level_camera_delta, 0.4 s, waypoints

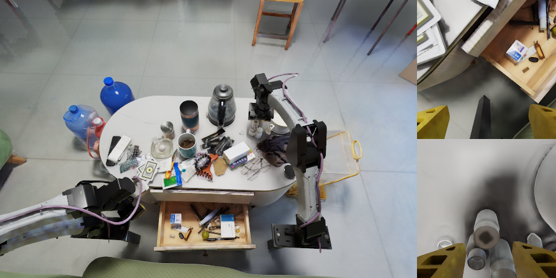R 217 822 573, 2 98 18, 99 0 -11, 38. L -280 841 209, 29 93 24, 65 -1 -76, 66. Camera 901, -1 87 50, 100 1 0

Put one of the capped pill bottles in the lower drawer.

R499501502501500499499 L461464548504475500499
